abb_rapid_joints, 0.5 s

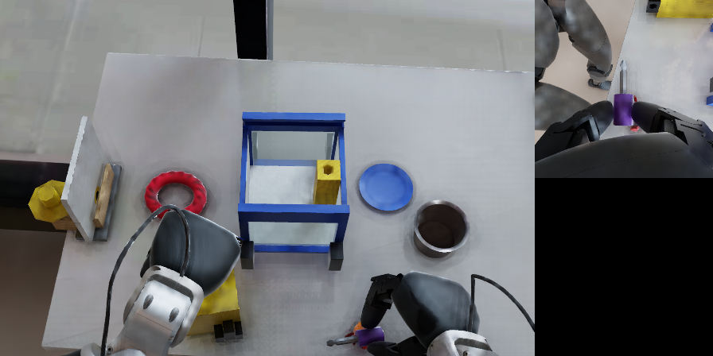R joints -13 -64 56 -34 12 42 -27, 211 -111 41, -12 56 -82, 98 19 -1, 17, tips -14 74 127, -15 96 121, -50 42 51. L joints -27 45 -60 -32 71 45 -42, 253 83 85, 10 19 -98, 81 -58 -3, 41, tips -3 48 122, -1 99 125, 41 35 57. Camera 6 4 773, 49 1 -87, 1 -100 -1
T_ROB_R: MoveAbsJ [-13.2,-63.6,56.2,-34.3,11.8,41.7,-26.7], vmax, fine, tool0;
T_ROB_R: g_MoveTo 16.9;
T_ROB_R: Set_thumb [-14.1,73.5,126.8];
T_ROB_R: Set_index [-15.0,96.3,120.7];
T_ROB_R: Set_middle [-49.7,42.0,51.5];
T_ROB_L: MoveAbsJ [-27.5,44.5,-59.8,-32.4,70.6,44.5,-42.0], vmax, fine, tool0;
T_ROB_L: g_MoveTo 40.7;
T_ROB_L: Set_thumb [-3.3,48.5,122.4];
T_ROB_L: Set_index [-1.0,98.9,124.5];
T_ROB_L: Set_middle [41.3,34.9,57.2];

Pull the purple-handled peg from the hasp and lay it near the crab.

T_ROB_R: MoveAbsJ [-5.6,-76.6,51.2,-14.6,13.4,9.0,-22.9], vmax, fine, tool0;
T_ROB_R: g_MoveTo 0.0;
T_ROB_R: Set_index [-15.2,96.9,120.9];
T_ROB_L: MoveAbsJ [-31.2,48.6,-55.0,-35.9,65.2,42.8,-45.7], vmax, fine, tool0;
T_ROB_L: g_MoveTo 51.3;
T_ROB_L: Set_thumb [-3.3,48.6,122.4];
T_ROB_L: Set_index [-0.1,102.8,125.3];
